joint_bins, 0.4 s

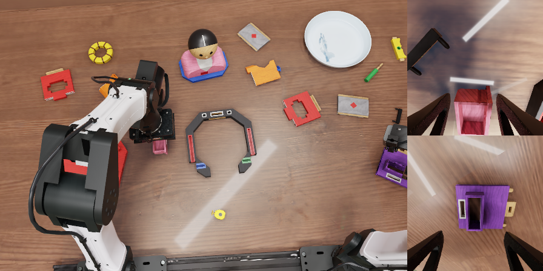R joints -41 92 60 -60 -2 -101, 200 -422 75, 0 -1 -100, 87 -49 1, 68. L joints -13 111 68 -47 3 -15, 325 164 15, -1 -8 -100, 3 -100 8, 52. Camera 30 52 850, 33 0 -94, -6 -100 -2

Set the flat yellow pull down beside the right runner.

128 128 128 128 128 128 188 128 117 141 110 128 130 146
